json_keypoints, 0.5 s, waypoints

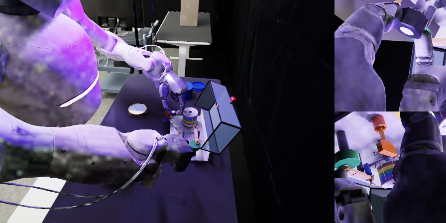R 479 -149 124, -2 28 -96, -93 -36 -9, 78, tips -59 -48 196, -59 -143 202, -27 -77 97, -7 -80 92, 12 -87 82. L 453 85 123, -4 -53 -84, 100 0 -4, 20, tips -45 77 188, -45 113 194, -27 81 97, -7 82 90, 12 88 79. Camera 516 -567 653, -10 77 -63, 99 13 0
{"right": {"points": [481.1, -182.5, 239.0, 524.8, -132.0, 127.9, 433.8, -166.9, 119.4], "thumb": [-59.3, -48.4, 196.0], "index": [-58.6, -143.4, 201.6], "middle": [-27.5, -77.4, 97.5], "ring": [-7.3, -79.9, 92.3], "little": [11.9, -86.8, 81.9]}, "left": {"points": [457.8, 149.4, 224.1, 473.3, 85.2, 121.9, 433.6, 85.3, 123.6], "thumb": [-45.4, 77.3, 187.9], "index": [-44.6, 113.0, 194.1], "middle": [-26.6, 80.9, 96.5], "ring": [-7.1, 82.1, 89.6], "little": [12.1, 88.3, 79.1]}}

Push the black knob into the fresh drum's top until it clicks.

{"right": {"points": [481.4, -182.6, 238.9, 525.9, -131.7, 127.9, 433.2, -167.3, 119.2], "thumb": [-59.2, -48.8, 196.1], "index": [-58.4, -143.1, 201.7]}, "left": {"points": [514.4, 218.4, 217.8, 536.7, 157.8, 115.9, 513.6, 152.4, 116.8], "thumb": [-45.6, 76.8, 188.1], "index": [-44.5, 112.6, 194.0]}}
